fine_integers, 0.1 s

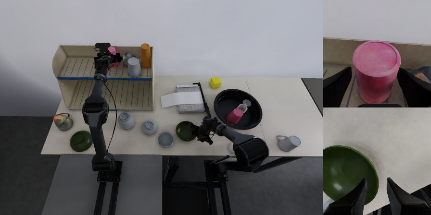R 186 -203 67, 14 15 -98, -65 -74 -20, 35. L 635 328 298, 88 5 -48, 4 -100 -1, 81. Camera -181 33 1017, 52 -2 -86, -1 -100 2
18647,-20320,6730,-27617,10412,-1198,3467,63459,32774,29809,-26725,-499,-15852,8119

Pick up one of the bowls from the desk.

18481,-20099,4974,-27564,10392,-1015,3362,59937,32502,33241,-26352,-555,-16433,8328
